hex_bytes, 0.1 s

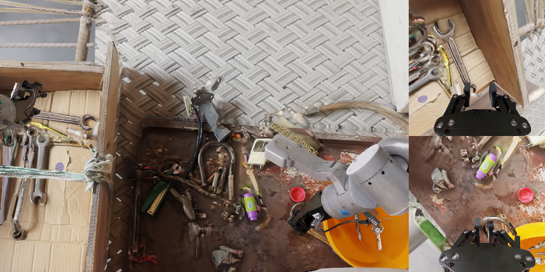R 168 866 122, -29 95 -6, 65 25 72, 11. L -322 839 338, 9 88 46, 43 -45 78, 29. Camera 988, 0 95 31, 100 0 0

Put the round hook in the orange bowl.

78A8867A07EF8398D9FFF81683F78B79B80786491F
